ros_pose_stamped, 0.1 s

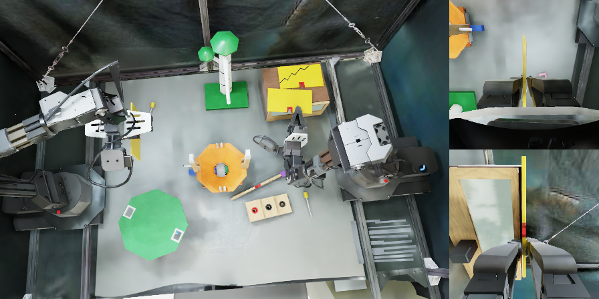R 193 -265 107, 99 -15 0, 0 0 100, 4. L 106 214 254, 1 2 -100, 1 100 2, 4. Camera -184 -12 1019, 28 -1 -96, -9 -100 -1
right_pose: {position: {x: 0.1934, y: -0.2647, z: 0.1070}, orientation: {x: 0.536, y: 0.460, z: 0.460, w: 0.538}}
right_gripper: {position: 0.0038}
left_pose: {position: {x: 0.1056, y: 0.2137, z: 0.2535}, orientation: {x: 0.007, y: 1.000, z: 0.009, w: 0.005}}
left_gripper: {position: 0.0036}

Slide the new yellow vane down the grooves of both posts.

right_pose: {position: {x: 0.1896, y: -0.2658, z: 0.1142}, orientation: {x: 0.537, y: 0.458, z: 0.460, w: 0.539}}
right_gripper: {position: 0.0000}
left_pose: {position: {x: 0.1056, y: 0.2137, z: 0.2534}, orientation: {x: 0.008, y: 1.000, z: 0.009, w: 0.005}}
left_gripper: {position: 0.0000}
